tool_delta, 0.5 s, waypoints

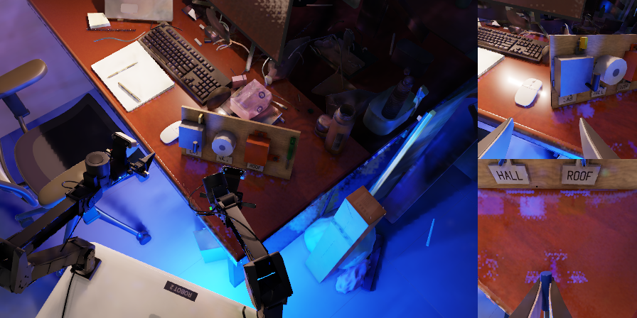R -26 1164 548, 11 84 54, 97 2 -24, 10. L -293 1063 658, 56 31 77, 82 -12 -56, 65. Camera 1244, 0 86 51, 100 0 0

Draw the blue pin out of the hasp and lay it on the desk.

R470481544495473501490 L500500500500500500501
